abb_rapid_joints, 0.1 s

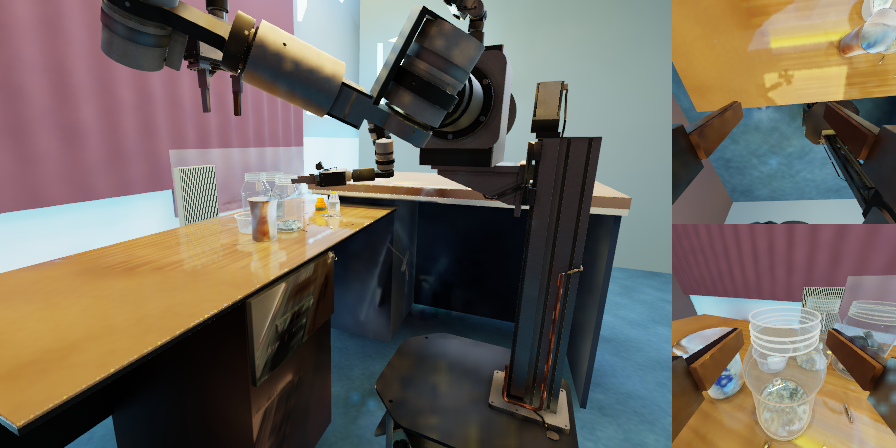R joints -13 103 -16 -97 -11 88 101, 517 52 169, 90 42 -8, 42 -91 0, 74. L joints -30 49 -10 -99 -119 115 -63, 422 452 362, 1 1 -100, -5 -100 -2, 74. Camera -160 1014 290, 47 -85 -23, -88 -48 0
T_ROB_R: MoveAbsJ [-13.1,103.3,-16.0,-97.1,-10.6,87.5,101.0], vmax, fine, tool0;
T_ROB_R: g_MoveTo 74.0;
T_ROB_L: MoveAbsJ [-30.4,48.6,-10.4,-98.6,-118.5,115.3,-63.0], vmax, fine, tool0;
T_ROB_L: g_MoveTo 74.0;

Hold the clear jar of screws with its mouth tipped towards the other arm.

T_ROB_R: MoveAbsJ [-13.1,103.3,-15.8,-95.6,-10.4,86.0,101.0], vmax, fine, tool0;
